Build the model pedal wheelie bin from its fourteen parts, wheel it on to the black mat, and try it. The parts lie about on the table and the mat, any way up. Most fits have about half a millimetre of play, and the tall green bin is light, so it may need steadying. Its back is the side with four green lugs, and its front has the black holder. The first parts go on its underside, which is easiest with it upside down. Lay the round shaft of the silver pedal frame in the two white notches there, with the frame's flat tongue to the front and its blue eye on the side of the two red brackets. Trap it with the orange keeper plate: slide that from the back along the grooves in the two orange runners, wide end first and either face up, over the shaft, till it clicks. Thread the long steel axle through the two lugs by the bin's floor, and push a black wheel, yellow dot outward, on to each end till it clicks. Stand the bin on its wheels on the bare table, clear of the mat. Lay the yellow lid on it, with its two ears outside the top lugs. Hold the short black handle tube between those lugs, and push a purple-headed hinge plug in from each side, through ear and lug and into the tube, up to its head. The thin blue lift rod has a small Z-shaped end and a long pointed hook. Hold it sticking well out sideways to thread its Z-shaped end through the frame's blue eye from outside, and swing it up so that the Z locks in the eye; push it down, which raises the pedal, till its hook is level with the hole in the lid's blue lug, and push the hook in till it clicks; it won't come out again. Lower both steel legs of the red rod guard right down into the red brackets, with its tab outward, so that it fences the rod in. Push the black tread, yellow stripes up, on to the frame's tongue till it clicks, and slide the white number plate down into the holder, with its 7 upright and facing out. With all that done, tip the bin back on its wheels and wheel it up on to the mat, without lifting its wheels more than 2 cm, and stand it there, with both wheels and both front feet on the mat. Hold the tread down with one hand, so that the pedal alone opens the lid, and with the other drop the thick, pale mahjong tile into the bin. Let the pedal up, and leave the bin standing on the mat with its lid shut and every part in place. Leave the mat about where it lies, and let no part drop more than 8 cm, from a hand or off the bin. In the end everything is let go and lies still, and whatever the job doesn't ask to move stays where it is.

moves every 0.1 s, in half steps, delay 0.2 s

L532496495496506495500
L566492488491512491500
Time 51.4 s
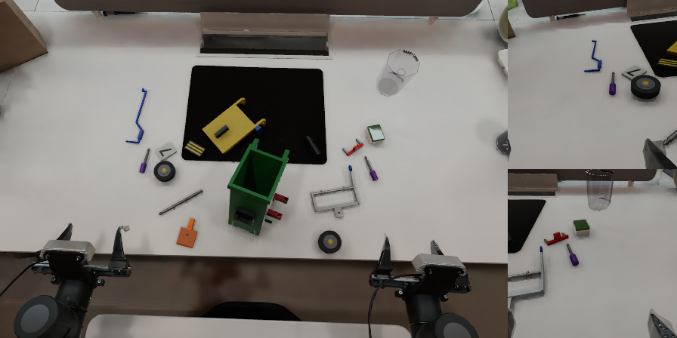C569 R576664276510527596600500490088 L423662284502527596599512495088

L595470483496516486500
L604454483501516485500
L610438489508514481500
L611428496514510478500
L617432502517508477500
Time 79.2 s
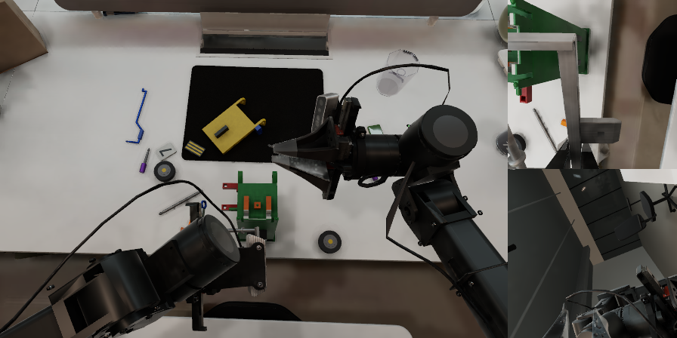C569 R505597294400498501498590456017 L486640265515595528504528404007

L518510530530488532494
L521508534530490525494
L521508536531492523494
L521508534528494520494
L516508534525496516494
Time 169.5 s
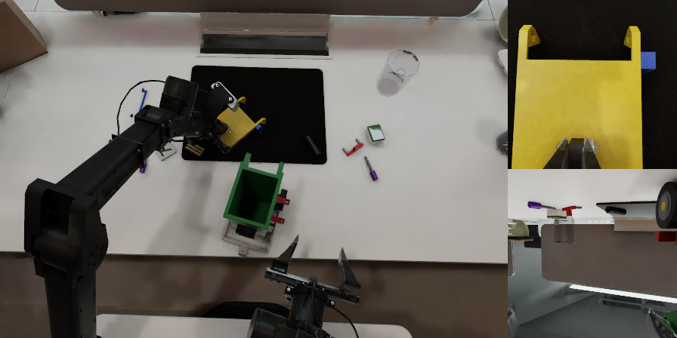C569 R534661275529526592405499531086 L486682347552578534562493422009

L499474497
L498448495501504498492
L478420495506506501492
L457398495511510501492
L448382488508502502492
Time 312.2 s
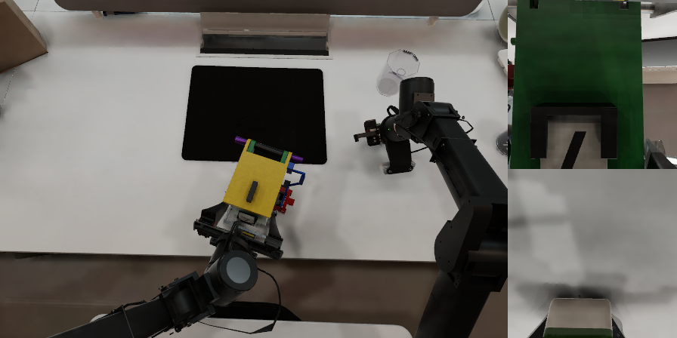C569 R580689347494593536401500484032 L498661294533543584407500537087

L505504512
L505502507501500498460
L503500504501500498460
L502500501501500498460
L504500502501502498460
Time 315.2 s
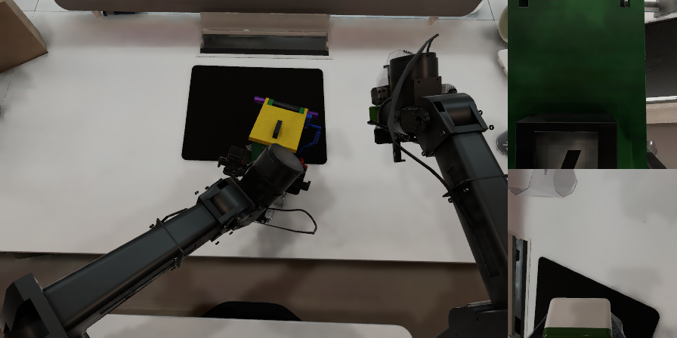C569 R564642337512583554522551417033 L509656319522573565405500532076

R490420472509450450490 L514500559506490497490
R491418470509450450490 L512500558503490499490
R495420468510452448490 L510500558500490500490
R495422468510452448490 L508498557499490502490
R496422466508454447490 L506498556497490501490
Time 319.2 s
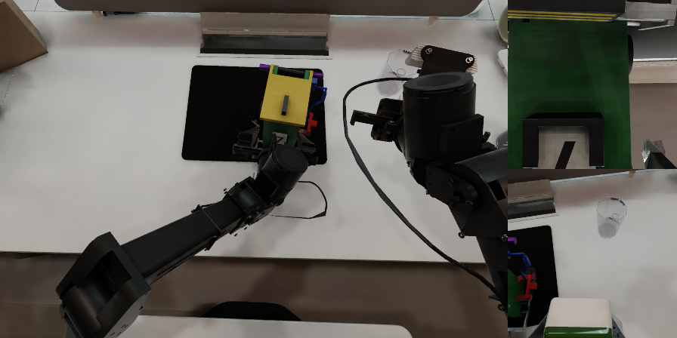C569 R559613319522566572596497473033 L513660334518543588402500520087

L499514429474486497500
L506532446462480500500
L508534468454476500500
L495548497455474503460
L481564510454474509460
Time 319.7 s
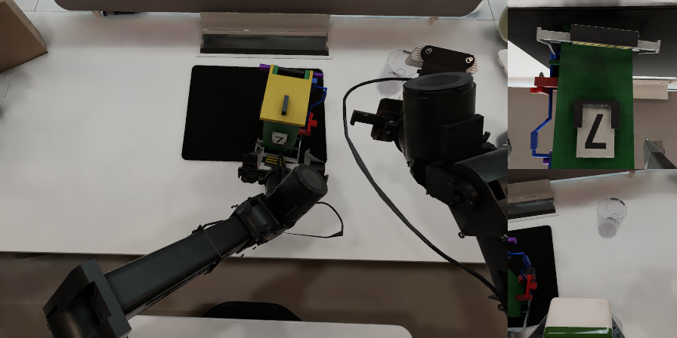C569 R559613319522566572596497473033 L517660322511559580401506510087

L474558515466480509460
L474548511477486506460
L483528502487492502460
L494512499493496501472
L498502495497500501490
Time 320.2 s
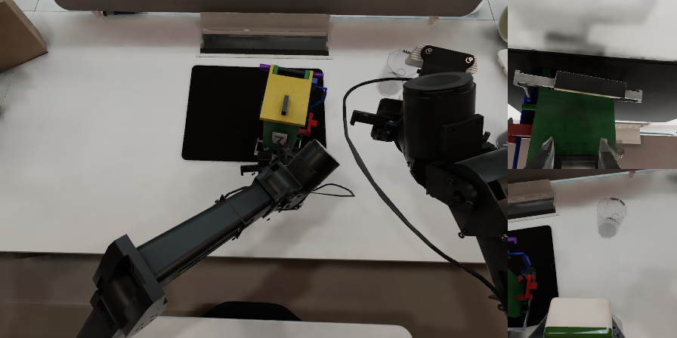C569 R559613319522566572596497473033 L513671326497575566400502494010

L498502495
L498502495
L498500495
L498500495
hold
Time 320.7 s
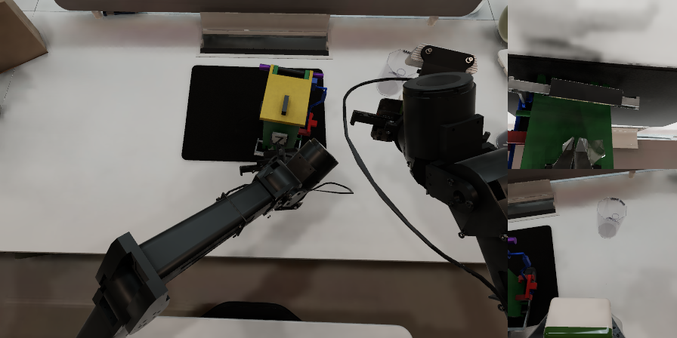C569 R559613319522566572596497473033 L513671326497575566400502494000

hold
hold
hold
hold
hold
hold
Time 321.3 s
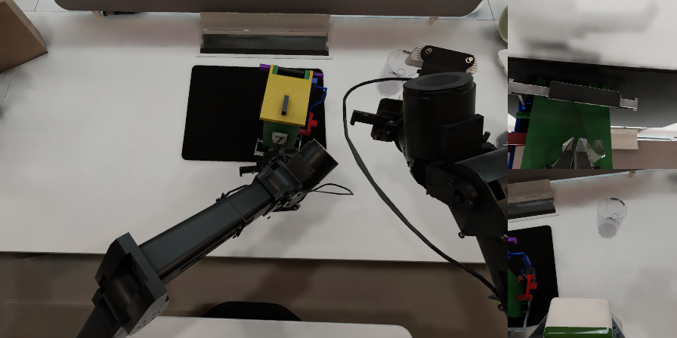C569 R559613319522566572596497473033 L512671325497576565400502494000

L502514501
L502530501497502501500
L504538500
L505542503
L502538501
L498530499
L497526496
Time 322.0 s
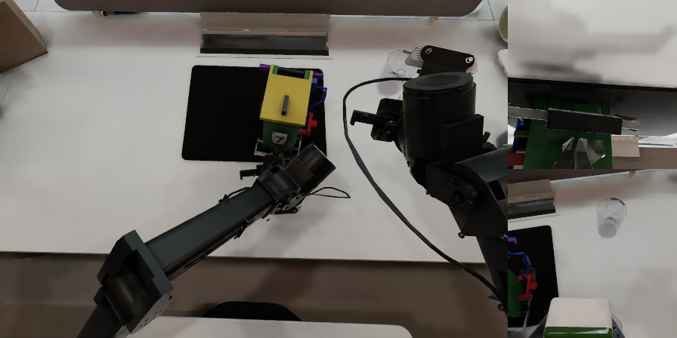C569 R559613319522566572596497473033 L513677324497577564400501494000

L495526493
L495524493
L497520496
L500516500
L502518501
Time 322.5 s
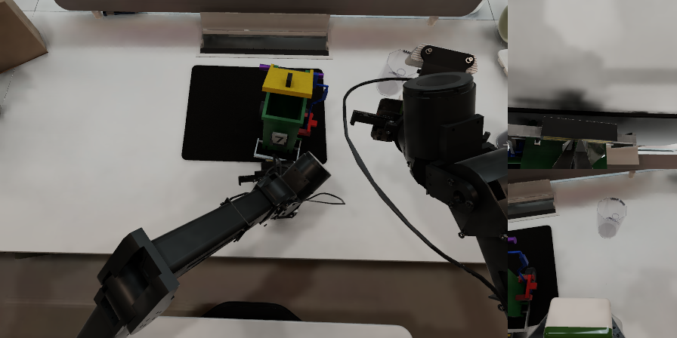C569 R559613319522566572596497473033 L512682323497577564400501495000

L502520501
L501522503
L501518503
L502516501
L500512500
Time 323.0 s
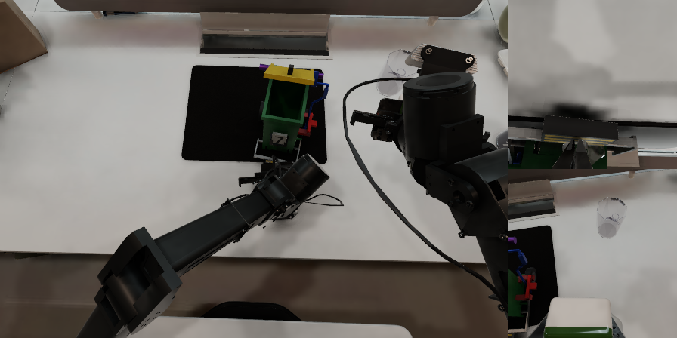C569 R559613319522566572596497473033 L512684323498576565400502495000

L499510502
L500510500
L500510500
L500510500
L499506502
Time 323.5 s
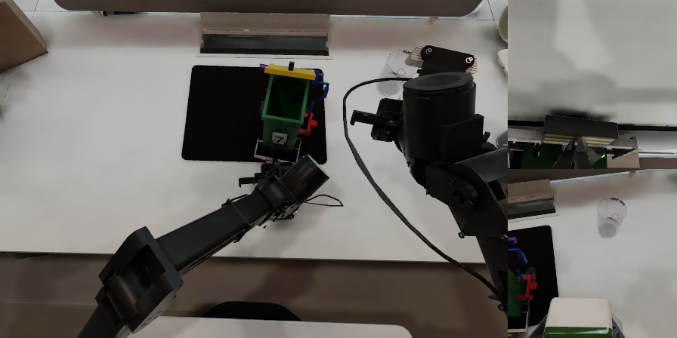C569 R559613319522566572596497473033 L512684323498576564400502495000

hold
hold
hold
R469500511499498497490
R435500520498498495490
R400512535498494492490
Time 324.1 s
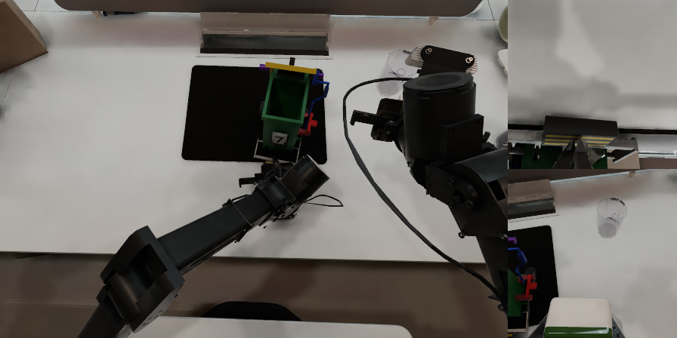C569 R558612320522565572596497473033 L512685323498576565400502495000

R387522542496492491490
R383532544496492491490
R384538542498492492490
R396546537498492495490
R407550534498492495490
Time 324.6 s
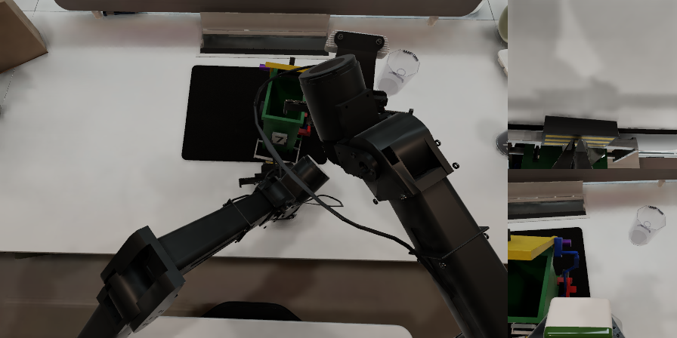C569 R530616329520565573598491481033 L512685323498576565400501495000

R436548531500496496490
R456546527500498496490
R482542529
R496538532
R504540534
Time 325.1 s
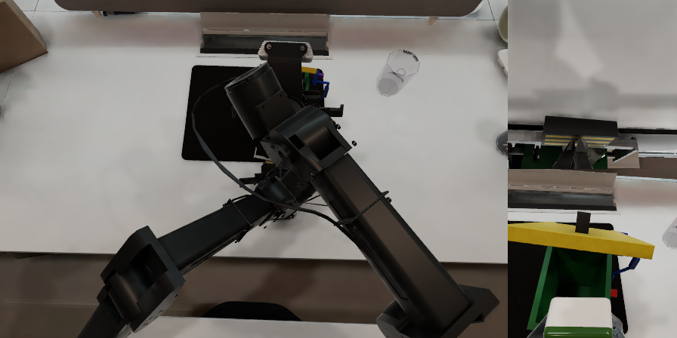C569 R515628336519566573598487486033 L512685323498576565400501495000

R508542536
R505540532
R503536529
R498524517
R498512508
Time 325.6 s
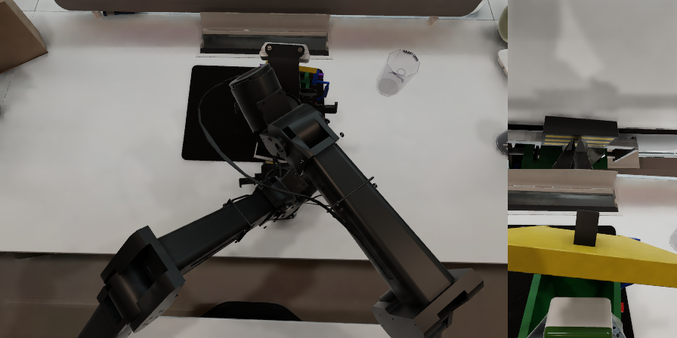C569 R517636343520565574598487484033 L512685323498576565400501495000

R497506501
R497506501
R497504501
hold
hold
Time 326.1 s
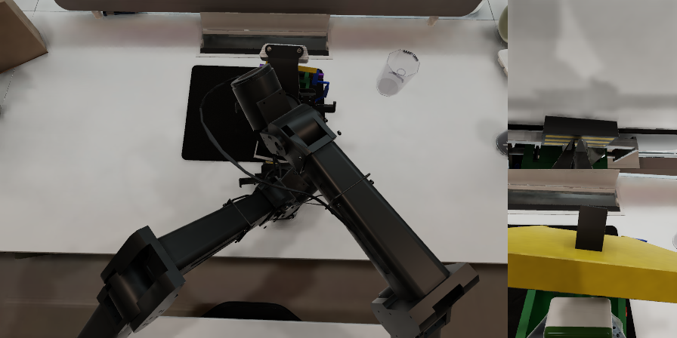C569 R517637343520565573598487485033 L512685323498576565400501495000

hold
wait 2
R500502500499498502514
R502502501499498502514
R500500500500500500512
hold
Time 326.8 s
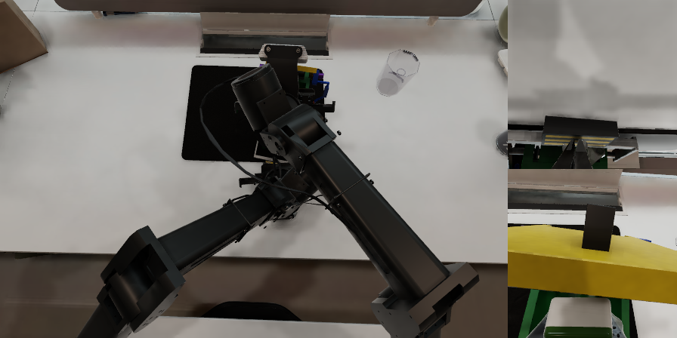C569 R516638344518566573598488486043 L512685323498576565400501495000

R503496499
hold
hold
R500482484
R497466471
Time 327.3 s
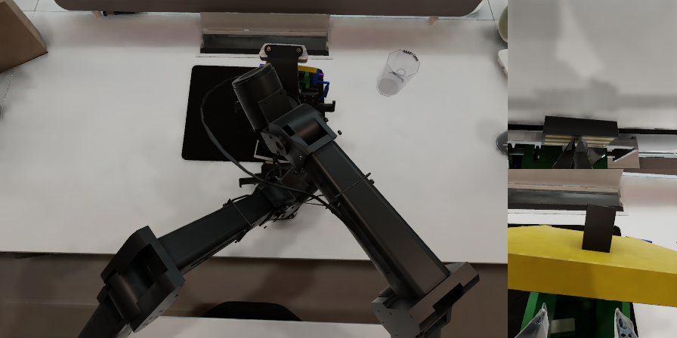C569 R516638344519565574598488486045 L512685323498576565400502495000

R493452462
R493446462
R519472456487506495500
R543496450473508490500
R585508459475502491500
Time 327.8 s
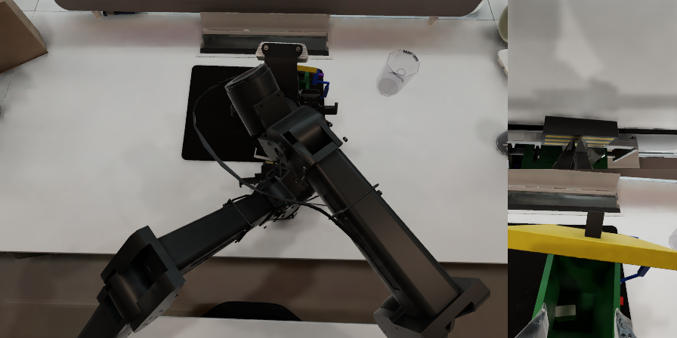C569 R516628336519566573598487486045 L512685323498576565400502495000

R614514473480494496500
R618484504500488504500
R599458531520486509500
R561460551523490508500
R536468560520496506500
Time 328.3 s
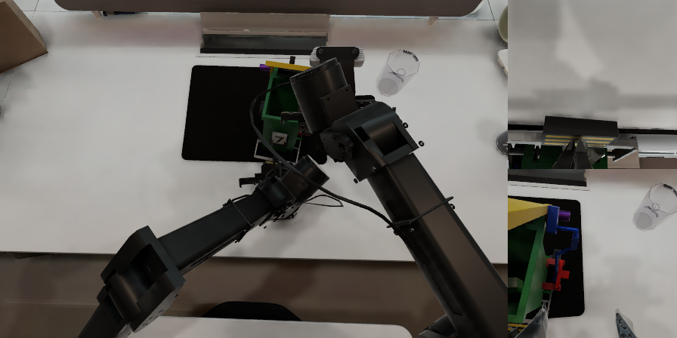C569 R541627332520571567598483488045 L512685323498576565400502495000

R516480551512502504500
R510490541507504504500
R502498522
R502502510
R499502506
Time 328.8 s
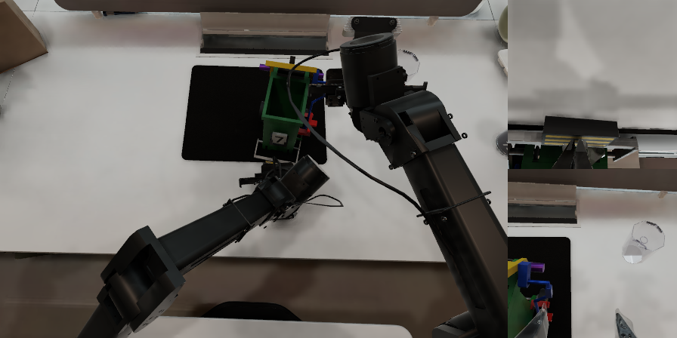C569 R547622342520565574598487485045 L512685323498576565400502495000

R497502505
R497502505
R497502505
R498502504
hold
hold
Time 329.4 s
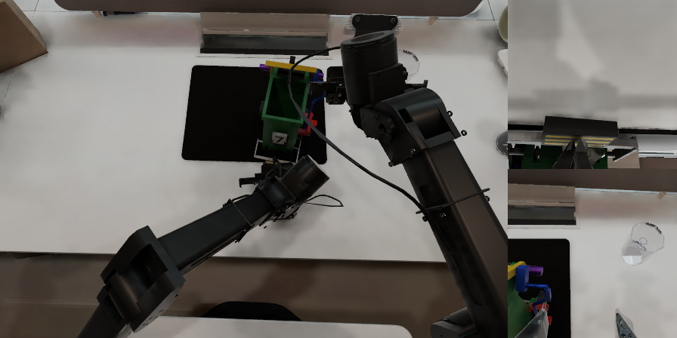C569 R547622342520565574598487485045 L512685323498576565400502495000

hold
hold
L500492500
L499482502
L498474504
L499466506
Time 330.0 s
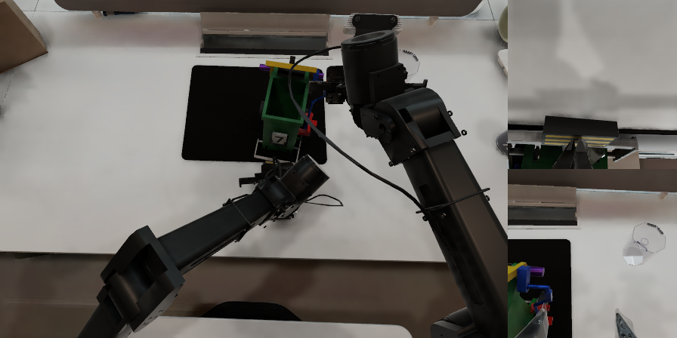C569 R547622342519565574598488486045 L512685323498577563400502495000

L500460513
L499454520508496502500
L498454521508496502500
L495456518508496502500
L495458513508496502500
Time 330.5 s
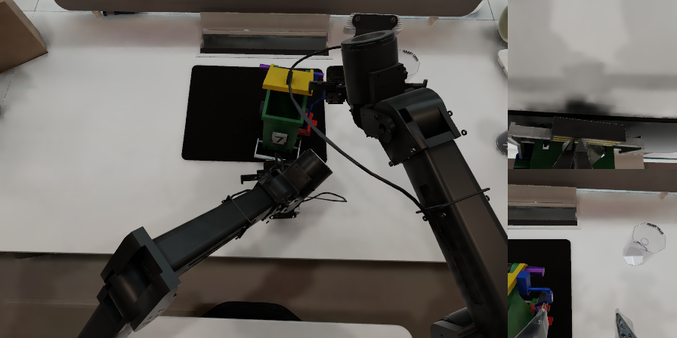C569 R547622342519565574598488486045 L514681323500579561400502497000

L492456511508496502500
L494450503508494502500
L494446494508494502500
L493426487509494500500
L498408483513494498500
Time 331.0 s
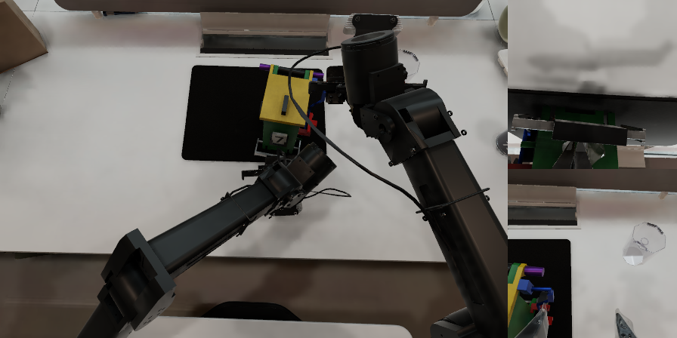C569 R547622342519565574598488486045 L513676323498580559400501496000

L495392484514494496500
L488388484514494499500
L484406487512494502540
L484422487513494505540
L486448497513494505530
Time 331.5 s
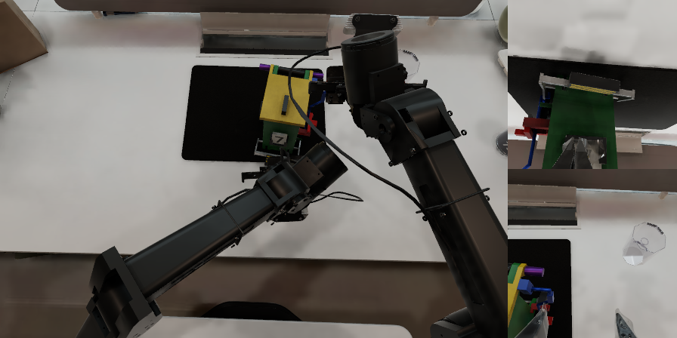C569 R547622342519565574598488486045 L514661316501580560400503497009

L487460507512494502511
L488464514513492500500
L490464515513492500500
L490466515513494500500
L490470515513494500500
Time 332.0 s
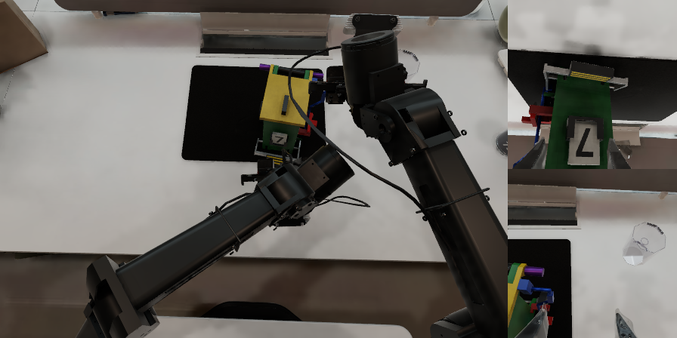C569 R547622342519565574598488486045 L514658314499580559400501497040

L492476511511496501500
L496482507507498499500
L498490504
L499494502
hold
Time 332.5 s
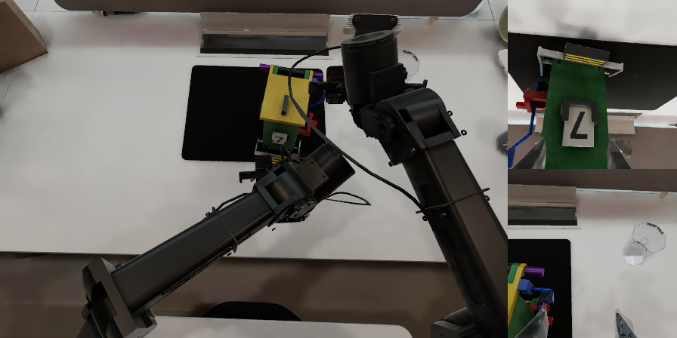C569 R547622342519565574598488486045 L513654316498577564400501495040

hold
hold
hold
hold
hold
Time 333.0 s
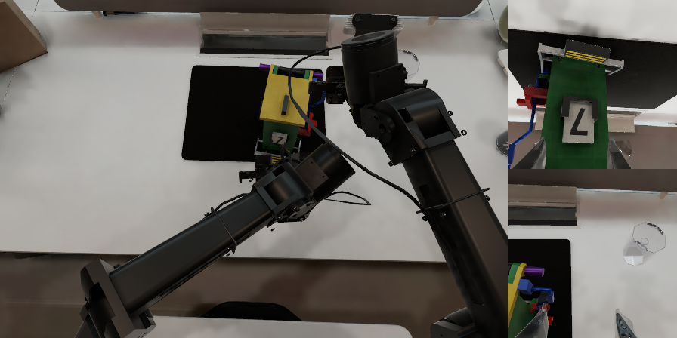C569 R547622342519565574598488486045 L513654316498577564400501495040

hold
hold
hold
hold
hold
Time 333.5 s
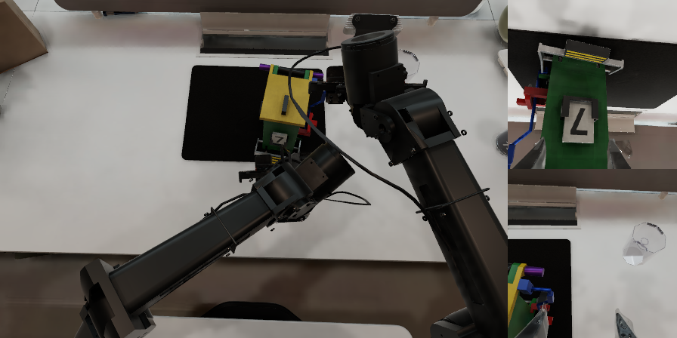C569 R547622342519565574598488486045 L513654316498577564400501495040

hold
hold
hold
